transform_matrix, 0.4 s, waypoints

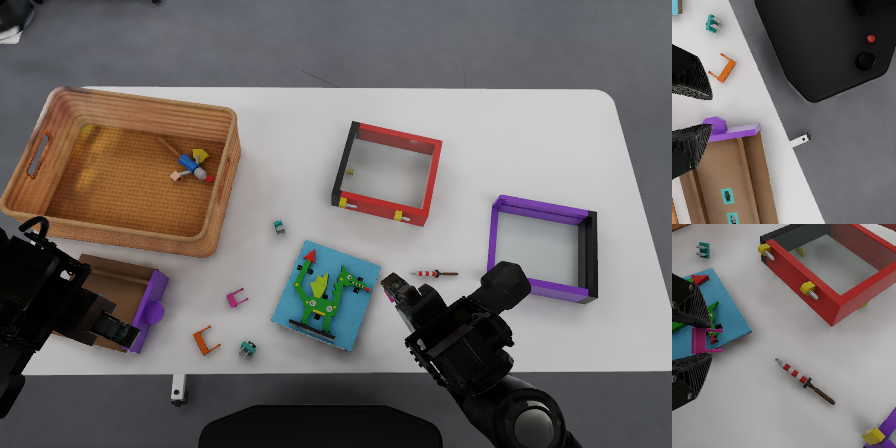R 352 -112 92, 48 21 -85, -66 -56 -51, 25. L 268 296 161, 0 -1 -100, 38 92 -1, 23. Camera 146 -6 872, 39 -1 -92, 2 -100 2
right matrix: 0.584 -0.656 0.478 0.352 -0.802 -0.557 0.215 -0.112 0.126 -0.509 -0.852 0.092; gripper: 0.025
left matrix: -0.925 0.380 0.004 0.268 0.380 0.925 -0.011 0.296 -0.008 -0.008 -1.000 0.161; gripper: 0.023

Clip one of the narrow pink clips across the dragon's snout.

right matrix: 0.397 -0.834 0.383 0.361 -0.914 -0.321 0.247 -0.100 -0.083 -0.448 -0.890 0.095; gripper: 0.000
left matrix: -0.924 0.381 0.002 0.268 0.381 0.924 -0.010 0.296 -0.005 -0.008 -1.000 0.161; gripper: 0.024
